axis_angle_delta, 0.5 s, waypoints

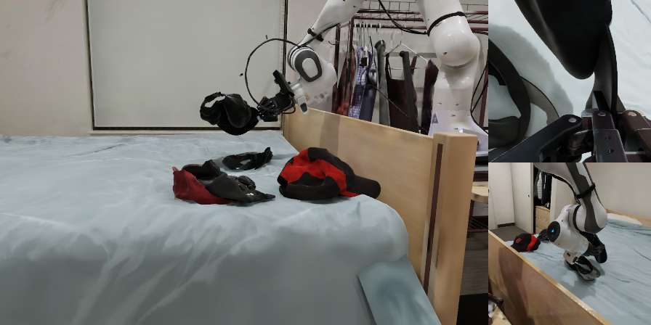R 594 -327 150, 84 -18 -50, 15 -82 55, 6. Camera 877 1211 304, -16 -97 -20, -99 16 0

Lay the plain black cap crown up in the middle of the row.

position: -8.5 10.3 2.6; rotation: 0.96 0.25 0.11 35.5; gripper: 0.0
